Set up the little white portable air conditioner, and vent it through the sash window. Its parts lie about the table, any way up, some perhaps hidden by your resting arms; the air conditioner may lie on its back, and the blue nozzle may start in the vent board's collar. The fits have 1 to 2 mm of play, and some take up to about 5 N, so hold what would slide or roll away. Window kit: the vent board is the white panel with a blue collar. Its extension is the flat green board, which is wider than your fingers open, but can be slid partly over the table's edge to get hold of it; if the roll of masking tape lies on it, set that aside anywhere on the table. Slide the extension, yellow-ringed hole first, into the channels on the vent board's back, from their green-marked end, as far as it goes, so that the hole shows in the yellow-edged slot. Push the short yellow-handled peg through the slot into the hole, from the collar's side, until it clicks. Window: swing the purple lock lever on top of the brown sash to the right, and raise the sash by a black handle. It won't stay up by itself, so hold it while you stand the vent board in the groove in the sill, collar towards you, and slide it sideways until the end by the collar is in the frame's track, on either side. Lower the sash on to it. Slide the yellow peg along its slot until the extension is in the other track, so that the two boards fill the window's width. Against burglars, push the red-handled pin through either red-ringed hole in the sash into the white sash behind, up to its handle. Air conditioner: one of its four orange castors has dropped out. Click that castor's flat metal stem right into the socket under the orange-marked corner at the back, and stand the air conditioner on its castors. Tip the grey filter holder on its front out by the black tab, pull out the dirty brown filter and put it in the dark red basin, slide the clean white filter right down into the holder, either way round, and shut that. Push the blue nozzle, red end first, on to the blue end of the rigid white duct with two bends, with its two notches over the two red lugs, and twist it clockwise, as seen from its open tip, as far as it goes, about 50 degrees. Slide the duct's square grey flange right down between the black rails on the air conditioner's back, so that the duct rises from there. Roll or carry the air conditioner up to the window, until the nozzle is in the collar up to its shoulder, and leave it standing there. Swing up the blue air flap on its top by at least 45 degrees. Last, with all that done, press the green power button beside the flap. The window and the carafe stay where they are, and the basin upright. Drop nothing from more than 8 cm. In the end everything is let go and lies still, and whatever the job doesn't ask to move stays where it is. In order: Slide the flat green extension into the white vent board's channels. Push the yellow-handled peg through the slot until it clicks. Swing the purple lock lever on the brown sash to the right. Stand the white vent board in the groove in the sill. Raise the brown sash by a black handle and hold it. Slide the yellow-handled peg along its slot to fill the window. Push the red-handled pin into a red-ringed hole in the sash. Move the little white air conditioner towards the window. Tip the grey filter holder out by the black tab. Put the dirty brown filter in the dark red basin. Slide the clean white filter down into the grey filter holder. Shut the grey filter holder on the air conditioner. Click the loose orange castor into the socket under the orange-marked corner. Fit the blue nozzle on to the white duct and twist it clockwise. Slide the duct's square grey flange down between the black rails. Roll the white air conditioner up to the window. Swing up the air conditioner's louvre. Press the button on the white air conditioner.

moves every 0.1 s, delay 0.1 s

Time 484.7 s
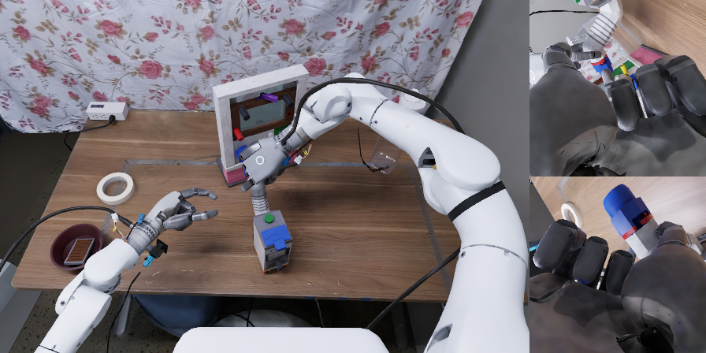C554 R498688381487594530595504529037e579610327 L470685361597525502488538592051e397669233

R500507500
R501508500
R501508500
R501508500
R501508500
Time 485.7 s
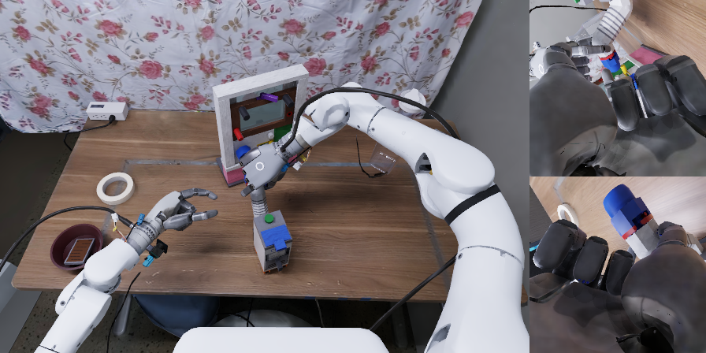C554 R498694381487594530596504529037e579613327 L470685361597525502488538592051e397669233

hold
R500504500
R500507500
R501507499
R501507499
R500508500
R500507499
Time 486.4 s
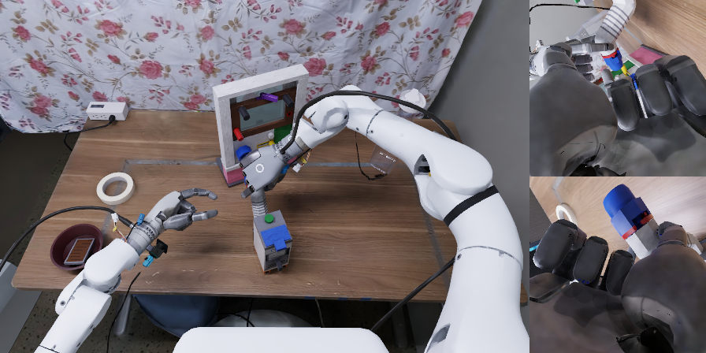C554 R498696381487594530596504529037e579614327 L470685361597525502488538592051e397669233

R500507499
R500507500
R501507500
R500507499
R500508500
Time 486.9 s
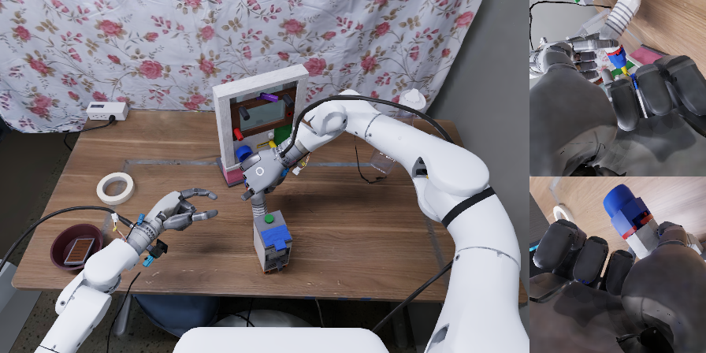C554 R498699381487594530596504529037e578616327 L470685361597525502488538592051e397669233

R500507500
R501507499
R500508499
R501507499
R501507499
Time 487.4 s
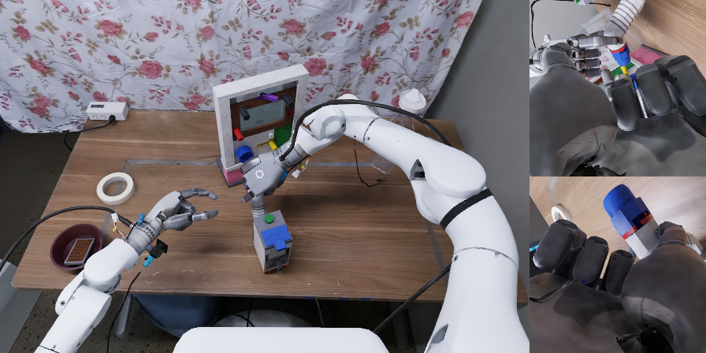C554 R498702381487594530596504529037e578617327 L470685361597525502488538592051e397669233

R500507500
R500507500
R500504500
hold
hold
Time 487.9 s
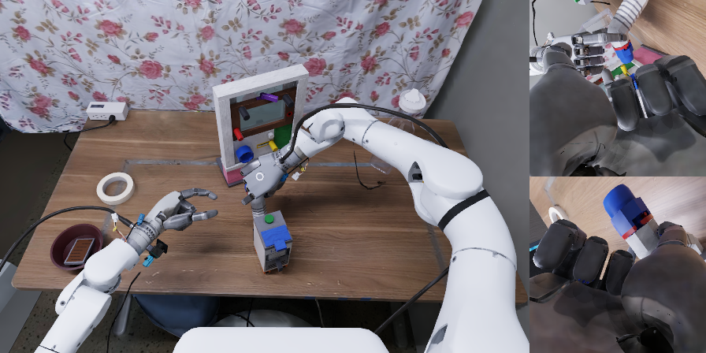C554 R498704381487594530596504529037e578619327 L470685361597525502488538592051e397668233

hold
R500495501 L505500490504505505540
R499489503 L509500480508510510540
R499480503 L511500475510511512522
R499474503 L511500475510511512505
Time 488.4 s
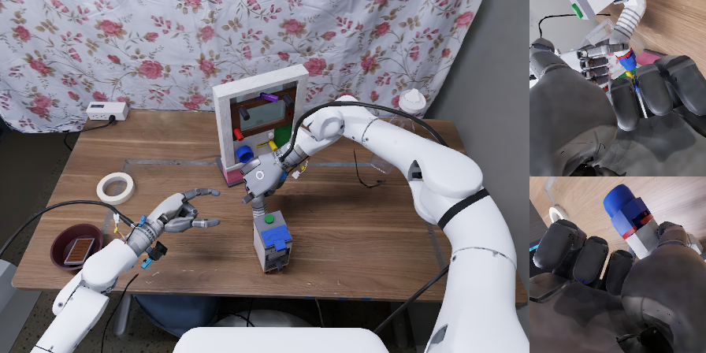C554 R498702381487595530596504529037e577617327 L472685356594534496493530595089e395666233

R500470502 L512500474510512511500
R501470502 L511500475510512511500
R501470502 L511500475510512512500
R501470502 L512500475511512512500
R501481502 L512499477511512511500
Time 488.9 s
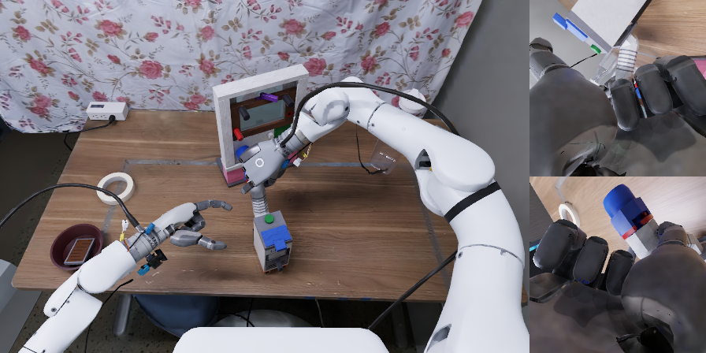C554 R498690381487595529595504529037e578611327 L478685343583554486509512599092e391661232

R500491502 L512499479510512511500
R500498500 L511499483510512512500
L512498485511512512500
L512498490511512512500
L513497492511512511500
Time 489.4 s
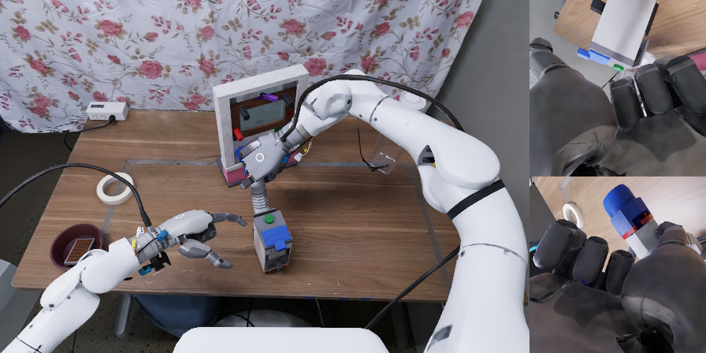C554 R498687382487594530595504529037e578609327 L484686334566573482529498596092e386656236

L513497495511512511500
Re501494499 L513498495511513512500
Re501493499 L513498497512513512500
R503501501 L513497498512512511500
L514497499511512511500
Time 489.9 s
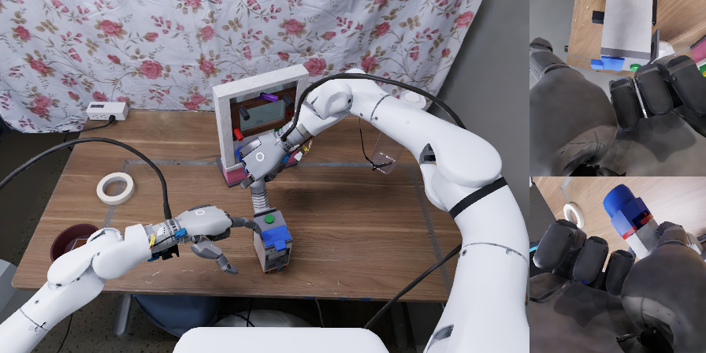C554 R498686382487594530596504529037e578608327 L489686331546588486550488586092e382651248

L514498500511513512500
L513497504511513512500
L513497506511513512500
L514497509512512512500
L514496511512513511500e510510539
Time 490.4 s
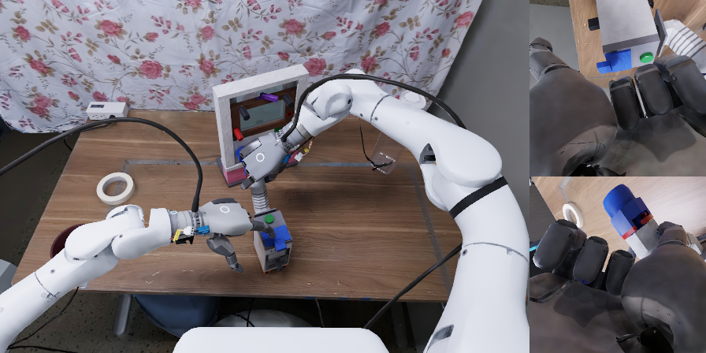C554 R498686382487594530596504529037e578608327 L495686332524597495569487571092e381648264

L515494513512513510500
L516494517512512510500
L516495518511512511500
L516495518511513511500
L511494513507508506500
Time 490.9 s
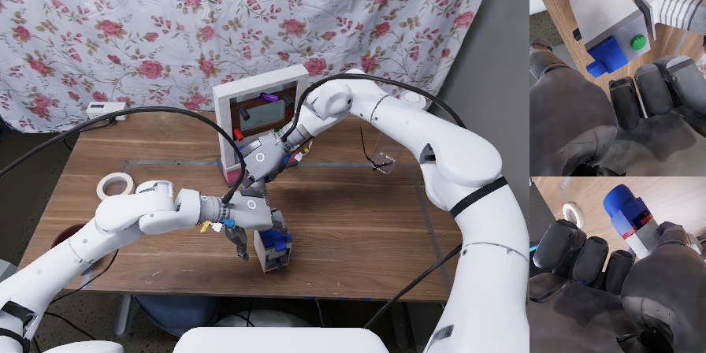C554 R498686382487594530595504529037e578608327 L500686338503599511585492552092e389653282

L510495511506507505500
L508499511507507507500
L510497511507508506500
L507497507504505503500
L505498506504504503500
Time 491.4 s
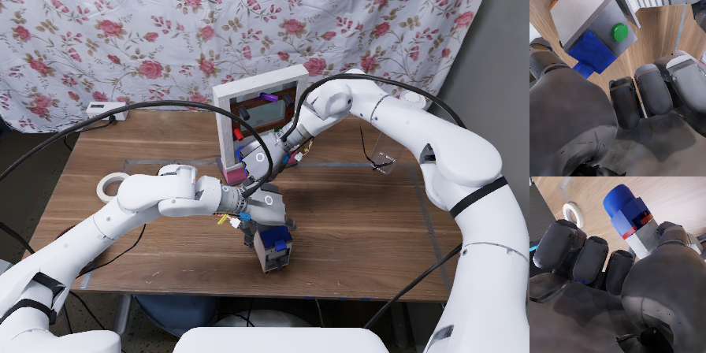C554 R498686382487594530595504529037e578608327 L504685343495597522591496540092e396654295

L505500506504504504500
L507499506504505504500
L506499507504504504500
L506499507504504505500
L505499505503504503500
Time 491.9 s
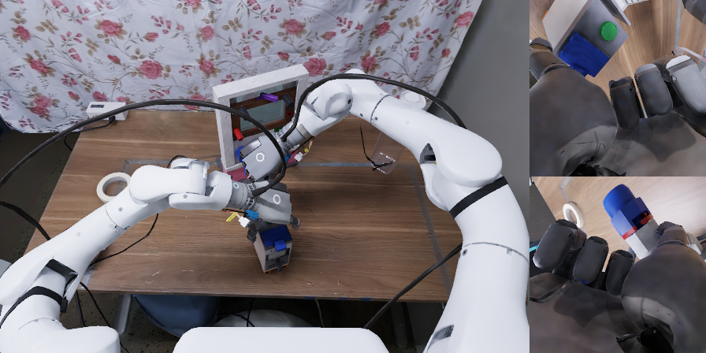C554 R498686382487594530595504529037e578608327 L506685346490595529594500534092e400654300

L504498503502502501500
L501499502
hold
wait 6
L500513503
L500524506500501500500
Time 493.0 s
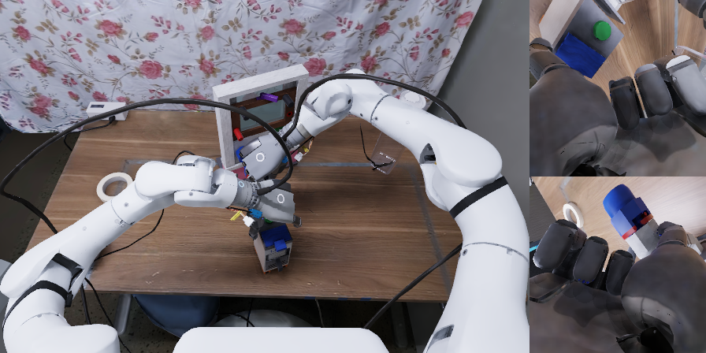C554 R498686382487594530595504529037e578608327 L507685348489594532595501532092e402653303

L499529504
L499519501
L499515501
L499514502
L498515502
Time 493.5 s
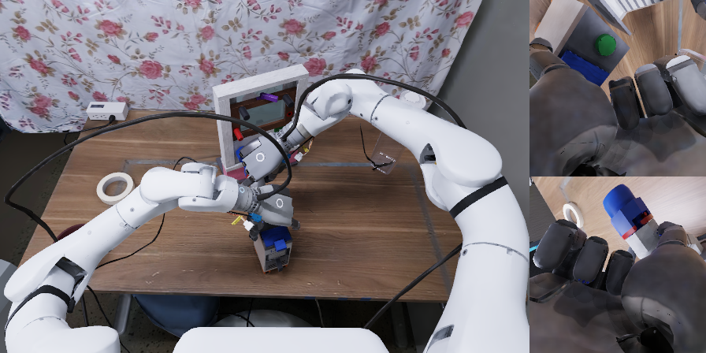C554 R498686382487594530595504529037e578608327 L507694350489594532595501531092e402656301

L498512501
L498510501
L499509501
L499509501
L499509501
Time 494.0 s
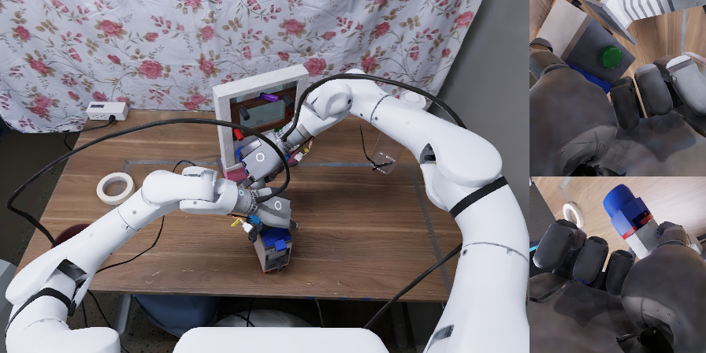C554 R498686382487594530595504529037e578608327 L506699352489594532595501531092e403657300

L499508501
L499506500
L499503499
L499502499
hold
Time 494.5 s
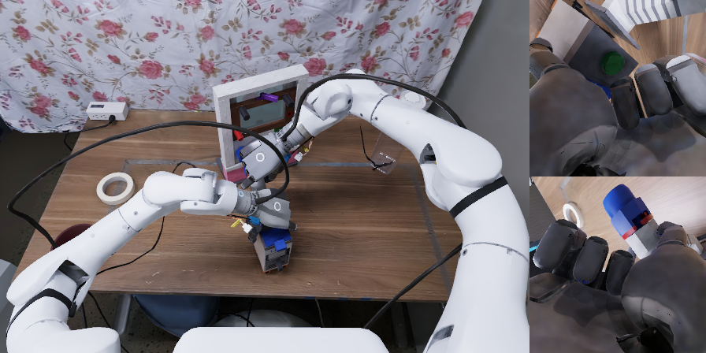C554 R498686382487594530595504529037e578608327 L506701352489594532595501531092e403658300

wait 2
L500501499500501500460
L501501499500501500460
L501501500500500500460
L501501500500500500460
L501501500500500500460
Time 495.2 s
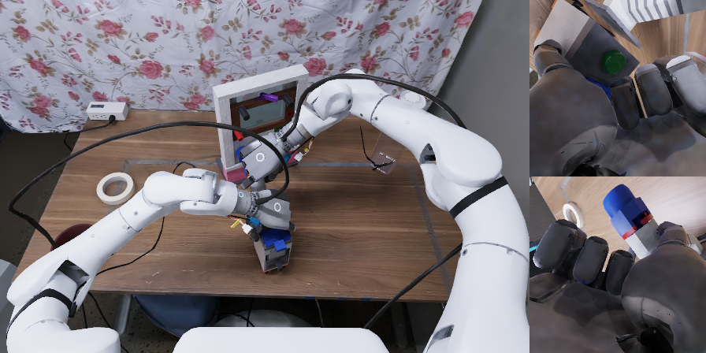C554 R498686382487594530595504529037e579608327 L506701352489594531595501530073e403658300

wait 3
R500501497
R500501494500500499490
R501501495
R501501496
R501502496
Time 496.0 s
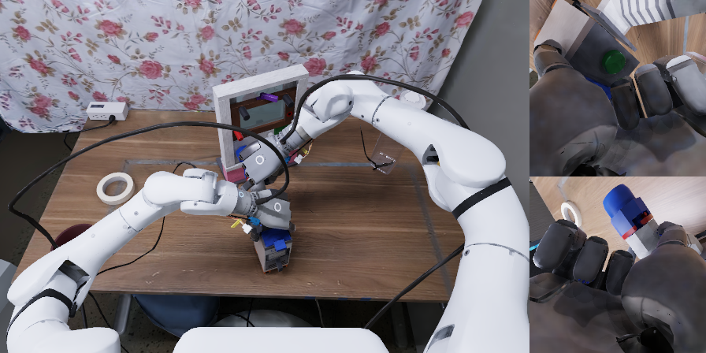C554 R498687380487595530595503529037e580608327 L506701352489594532595501530073e403658300

R500501497
hold
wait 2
R500501500
R500502499501501500490
R500504498
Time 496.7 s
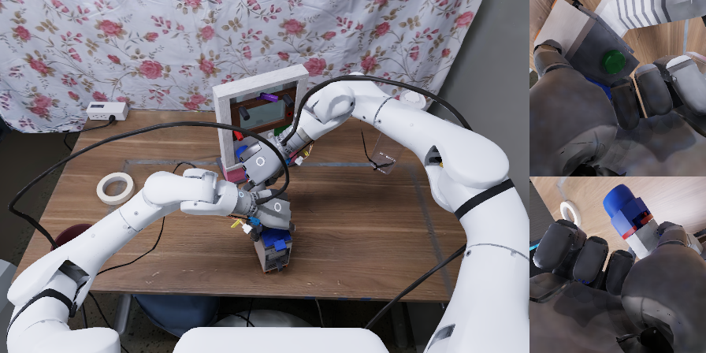C554 R499687379488594530596503529037e581608327 L506701352489594532595501530073e403658300

R500504498
R500505499
R500506500
R501507500
R501507500
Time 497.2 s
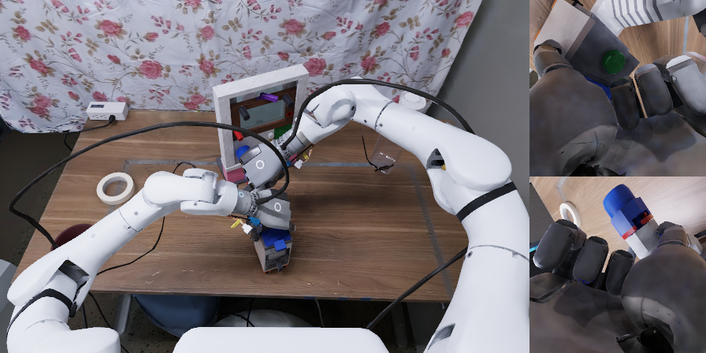C554 R499689379488594531596503529037e582609326 L506701352489594532595501530073e403658300

R500508500
R500500500
R500500500
hold
hold
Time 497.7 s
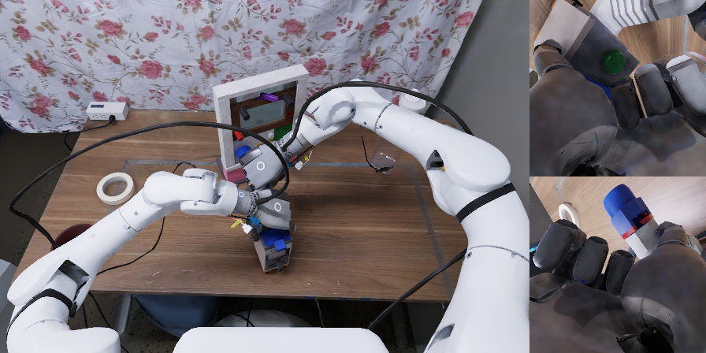C554 R499690379488594531596503528037e582610326 L506701352489594532595500530073e403658300

hold
R500502500
R501503500
R501505500
R501507500
R501508500
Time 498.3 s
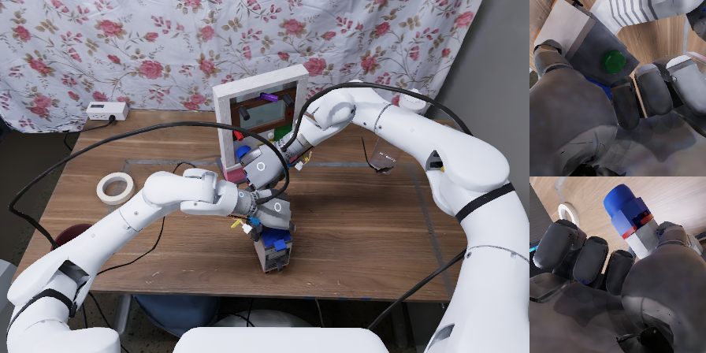C554 R499691379488594531596503529037e582610326 L506701352489594532595500530073e403658300

R501507500
R500507500
R500508500
R501506500
R501503500
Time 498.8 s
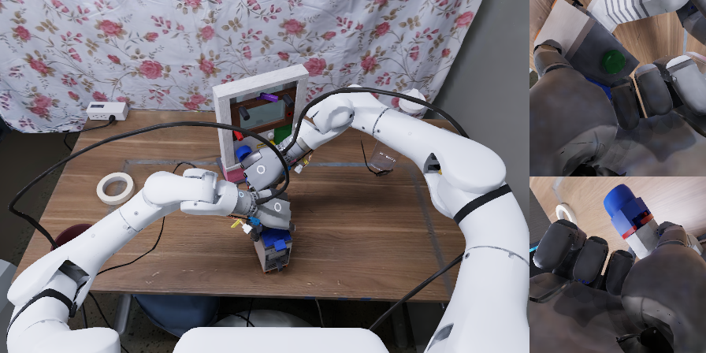C554 R499694379488594531596503529037e582612326 L506701352489594532595500530073e403658300

hold
hold
R500504500
R500507500
R500506499
R500506500
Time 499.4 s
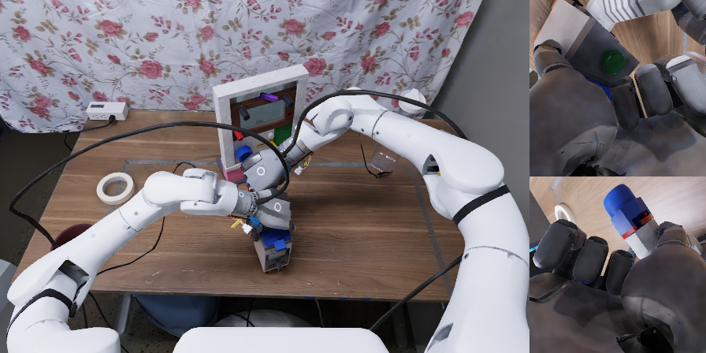C554 R499696379488594531596503529037e582612326 L506701352489594532595500530073e403658300

R500507500
R500507500
R500507500
R500507500
R500506499
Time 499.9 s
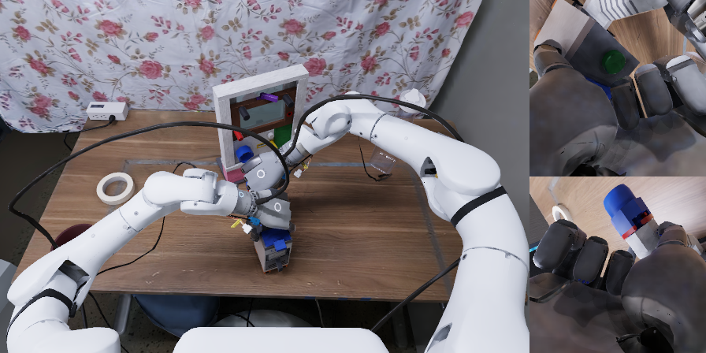C554 R499699379488594531596503529037e581614326 L506701352489594532595500530073e403658300

R500506499
R500507500
R500506500
R500507500
R500507500
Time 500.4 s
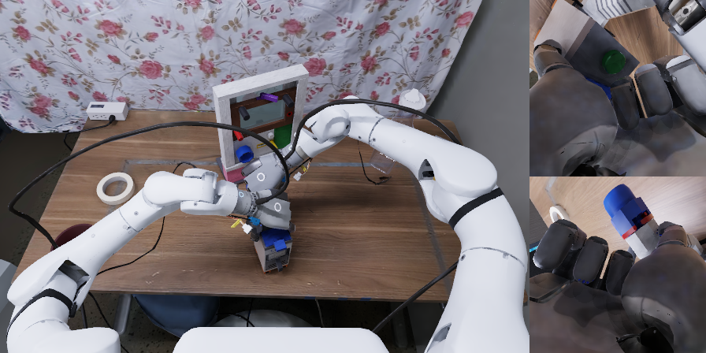C554 R499702379488594531596503529037e581615326 L506701352489594532595500530073e403658300

R500506499
R500504499
R500504500
R500505500
R500505500
